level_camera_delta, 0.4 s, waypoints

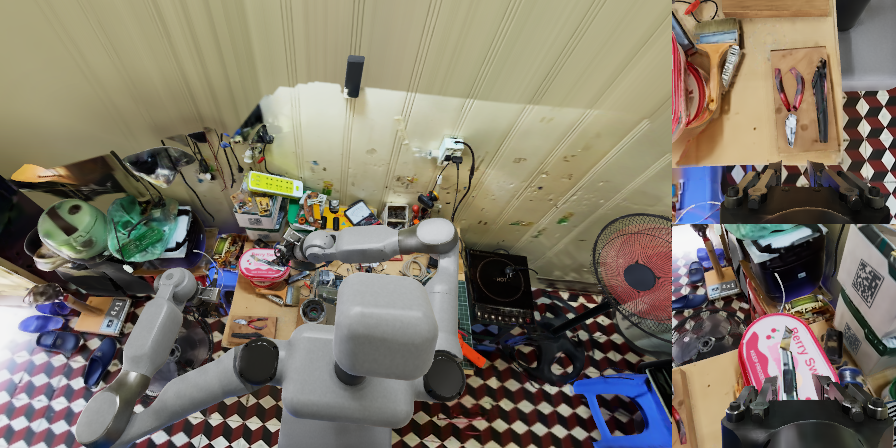R -201 1217 514, -57 79 21, 39 4 92, 36. L -380 1263 319, 17 99 -2, -11 0 -99, 26. Camera 1416, 2 88 47, 100 -2 0

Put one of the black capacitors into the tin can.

R647484524481548490501 L500500500500500500501
